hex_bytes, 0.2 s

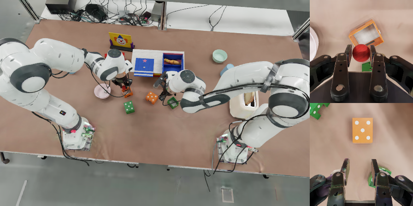R 65 1012 503, -28 94 19, 56 0 83, 34. L -199 1077 596, -1 100 -1, 100 0 -7, 31. Camera 1190, 2 92 40, 100 -2 0

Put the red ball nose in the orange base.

8008008008008008009A57FC800863800800800FFD
